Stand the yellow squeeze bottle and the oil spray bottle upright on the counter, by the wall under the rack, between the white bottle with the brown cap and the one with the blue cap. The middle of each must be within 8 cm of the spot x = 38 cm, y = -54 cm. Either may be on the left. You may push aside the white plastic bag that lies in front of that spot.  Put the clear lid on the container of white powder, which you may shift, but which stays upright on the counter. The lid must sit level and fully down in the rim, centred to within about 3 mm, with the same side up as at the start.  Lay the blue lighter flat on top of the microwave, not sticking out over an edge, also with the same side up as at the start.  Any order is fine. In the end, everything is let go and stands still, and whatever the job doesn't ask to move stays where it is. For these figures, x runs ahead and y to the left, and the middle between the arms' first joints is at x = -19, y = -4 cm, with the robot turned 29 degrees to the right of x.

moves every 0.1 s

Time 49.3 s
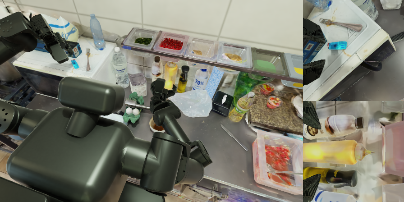C552 R527700446531522592595500468095e543681308 L388649439488589544415513450039e334615357

done
